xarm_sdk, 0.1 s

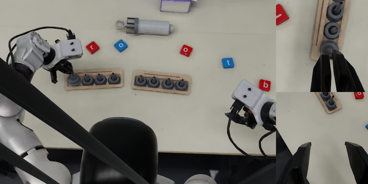R 254 -249 155, 40 50 -77, 85 -51 11, 49. L 366 194 76, 10 -41 -91, -96 -28 2, 6. Camera -77 -31 955, 40 3 -91, 7 -100 0
right.set_servo_cartesian([254.0, -248.5, 154.5, 171.7, -39.3, 64.6])
right.set_gripper_position(500)
left.set_servo_cartesian([365.9, 194.2, 75.7, 178.6, -24.9, -73.2])
left.set_gripper_position(58)

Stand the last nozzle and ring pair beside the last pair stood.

right.set_servo_cartesian([253.6, -248.8, 153.6, 172.0, -39.1, 64.4])
right.set_gripper_position(513)
left.set_servo_cartesian([367.1, 194.2, 70.7, 178.6, -25.0, -73.1])
left.set_gripper_position(0)
